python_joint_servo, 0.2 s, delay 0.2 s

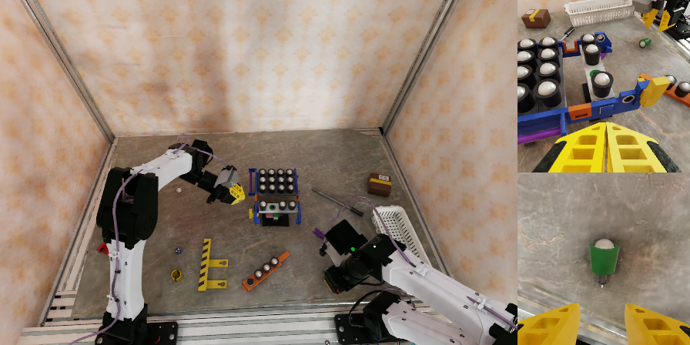R joints 32 53 28 -57 0 6, 117 -231 53, 11 6 -99, 45 -90 -1, 33. L joints -14 125 94 -58 65 89, 349 38 128, -26 -87 -42, -96 29 0, 0. Camera -119 16 833, 62 -4 -78, -5 -100 2
right.servo_j([0.560, 0.933, 0.481, -0.994, 0.006, 0.105])
right.gripper.move(0.033)
left.servo_j([-0.246, 2.176, 1.634, -1.014, 1.137, 1.555])
left.gripper.move(0.000)

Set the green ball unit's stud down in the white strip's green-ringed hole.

right.servo_j([0.576, 1.001, 0.432, -0.880, 0.023, 0.186])
right.gripper.move(0.032)
